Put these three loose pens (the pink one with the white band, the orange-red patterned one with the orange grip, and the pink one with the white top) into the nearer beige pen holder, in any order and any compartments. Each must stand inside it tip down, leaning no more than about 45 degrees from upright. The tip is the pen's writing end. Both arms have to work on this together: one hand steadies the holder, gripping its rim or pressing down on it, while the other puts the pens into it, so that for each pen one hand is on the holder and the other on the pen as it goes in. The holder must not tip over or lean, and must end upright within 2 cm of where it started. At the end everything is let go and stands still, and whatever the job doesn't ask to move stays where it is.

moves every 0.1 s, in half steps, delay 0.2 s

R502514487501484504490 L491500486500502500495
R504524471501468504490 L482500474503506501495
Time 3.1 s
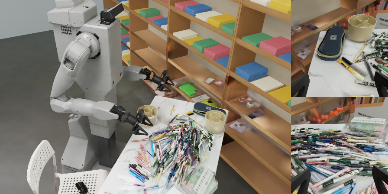C534 R508791590588536470467501406089e360781648 L549788706588534468466502406089e397781754

R501526461498462507487 L472502459506518504488
R501510461496470506494 L480498473503514503492
R507502483499466503500 L481498477508520504500
R507498491501472502500 L486500486505512502500
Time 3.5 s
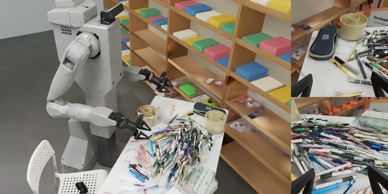C534 R507797586591541488487501401074e357781634 L546788699585536462459502409078e398781756

R505504485499470504495 L484500480508522504495
R503502484497474503495 L490498491505514502495
R505500483497468503500 L485498482508524506500
R505498483496474501500 L492498488506516504500
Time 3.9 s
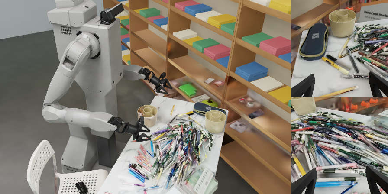C534 R507798586589544509509502400069e356778617 L543789696579540454448504415072e400780763

R507500483497468503495 L489494483508522504494
R505498485497474503495 L492496490506514500494
R507502485497468503500 L487496481508524504500
R506498487496474501500 L492498490505516502500
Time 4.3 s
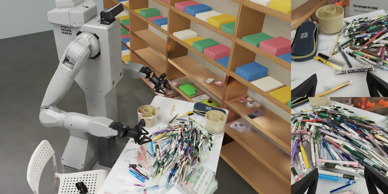C534 R507800584584547527530502405064e357775602 L541790693571544446437505422066e405780770

R507500485497462503495 L489498481506522504495
R506506481495450504495 L485500476508530506495
R508508476491440505492 L478500470512538509492e581486571
R513500466489448504495 L485498476515538505495
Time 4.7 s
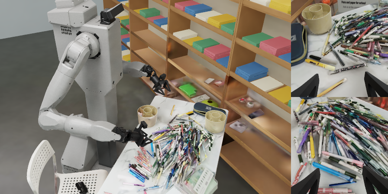C534 R506802584573550547552503415059e362770587 L538789689561548437426505433061e413779778

R516490467491466499500 L496498489509522501500
R516492473491468499495 L493500486508522504495
R509500490496472499495 L491502486504514505494
R508508493494468502500 L482506481508524506500
